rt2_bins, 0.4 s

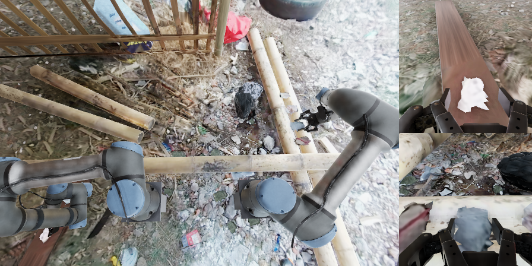R 436 -620 139, -11 80 -59, 99 13 0, 61. L -122 818 115, -69 45 -57, 55 84 -1, 75. Camera -41 9 1272, 36 -1 -93, -3 -100 0

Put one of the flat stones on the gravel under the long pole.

0 128 128 136 127 128 127 195 128 128 128 128 128 128 39
